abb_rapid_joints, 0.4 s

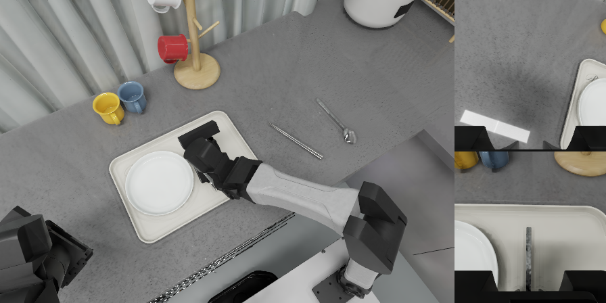R joints 28 107 79 -18 21 20, 444 -121 15, 74 -2 -67, -1 -100 1, 24. L joints -16 92 97 -62 -12 -35, 358 209 136, 56 5 -83, 33 -93 16, 30. Camera 153 -3 758, 36 -23 -90, -52 -86 1
T_ROB_R: MoveAbsJ [28.0,107.2,79.3,-18.2,21.3,19.6], vmax, fine, tool0;
T_ROB_R: g_MoveTo 23.5;
T_ROB_L: MoveAbsJ [-16.3,91.9,96.8,-62.4,-11.9,-35.1], vmax, fine, tool0;
T_ROB_L: g_MoveTo 30.4;

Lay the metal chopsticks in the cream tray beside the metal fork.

T_ROB_R: MoveAbsJ [20.6,96.7,81.6,-27.7,13.1,12.0], vmax, fine, tool0;
T_ROB_R: g_MoveTo 37.5;
T_ROB_L: g_MoveTo 30.3;
